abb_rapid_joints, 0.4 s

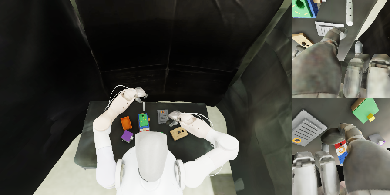R joints 103 -63 -31 103 -91 9 -4, 444 -185 130, -5 18 -98, -96 -26 0, 41, tips -49 -72 200, -46 -123 200, -22 -78 97, -3 -80 91, 16 -86 80. L joints 95 -20 -9 51 -107 12 23, 630 47 209, 13 -8 -99, 80 -58 15, 31, tips -45 76 196, -42 116 196, -25 78 97, -3 80 93, 15 86 83. Camera -113 10 1352, 56 0 -83, 0 -100 -1
T_ROB_R: MoveAbsJ [102.8,-62.6,-31.1,103.3,-91.3,8.8,-4.0], vmax, fine, tool0;
T_ROB_R: g_MoveTo 40.9;
T_ROB_R: Set_thumb [-48.8,-72.5,200.3];
T_ROB_R: Set_index [-46.2,-123.2,200.0];
T_ROB_R: Set_middle [-21.8,-78.3,97.4];
T_ROB_R: Set_ring [-2.6,-79.8,90.8];
T_ROB_R: Set_little [15.7,-85.5,80.3];
T_ROB_L: MoveAbsJ [95.4,-20.2,-8.7,50.9,-107.3,11.9,22.8], vmax, fine, tool0;
T_ROB_L: g_MoveTo 31.2;
T_ROB_L: Set_thumb [-44.7,76.4,195.9];
T_ROB_L: Set_index [-42.5,115.7,195.8];
T_ROB_L: Set_middle [-24.7,78.4,97.3];
T_ROB_L: Set_ring [-2.9,80.1,93.4];
T_ROB_L: Set_little [15.0,85.5,82.9];

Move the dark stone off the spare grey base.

T_ROB_R: MoveAbsJ [98.3,-70.5,-51.4,115.7,-104.6,-11.7,-11.7], vmax, fine, tool0;
T_ROB_R: g_MoveTo 0.0;
T_ROB_R: Set_thumb [-48.8,-72.3,200.4];
T_ROB_L: g_MoveTo 33.4;
T_ROB_L: Set_thumb [-44.6,76.8,195.8];
T_ROB_L: Set_index [-42.2,115.0,195.5];
